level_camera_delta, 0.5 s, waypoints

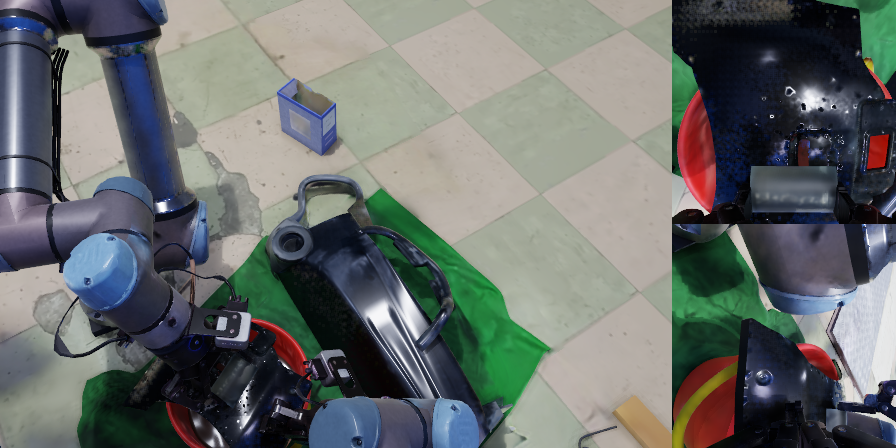R -96 887 244, -73 64 22, -62 -77 18, 0. L -152 877 306, 37 92 -10, 51 -11 86, 66. Camera 1121, 0 83 55, 100 0 0

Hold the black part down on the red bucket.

R500500500500500501500 L490502487501500499459
